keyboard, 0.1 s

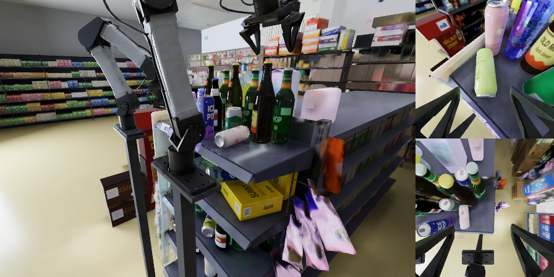R 175 -61 554, 35 89 30, 63 1 -78, 98. L -168 160 893, 18 57 80, 97 2 -23, 86. Camera 482, 0 34 94, 100 0 0

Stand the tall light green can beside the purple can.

L> d1 f7 w2 x1
